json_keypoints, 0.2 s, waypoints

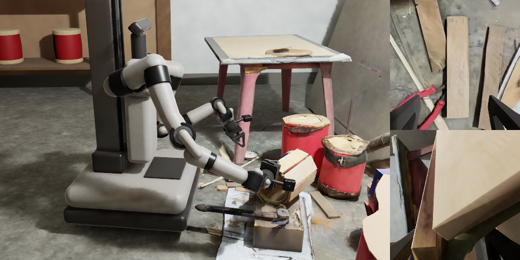R 570 -60 250, 39 92 -3, -15 3 -99, 53. L 425 325 198, 46 21 -86, 41 -91 0, 61. Base. Camera 451 -1589 957, -12 93 -34, 99 13 0
{"right": {"points": [523.1, -170.3, 254.1, 575.1, -60.7, 285.9, 564.0, -58.8, 214.2]}, "left": {"points": [370.2, 300.5, 301.6, 441.7, 288.4, 197.8, 409.0, 362.0, 198.0]}, "base": [0.0, 0.0, 0.000]}

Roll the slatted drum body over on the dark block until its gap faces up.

{"right": {"points": [523.0, -164.7, 256.1, 574.2, -55.4, 290.7, 563.4, -52.2, 217.3]}, "left": {"points": [370.8, 299.2, 301.6, 442.9, 286.9, 198.1, 409.8, 361.5, 198.4]}}
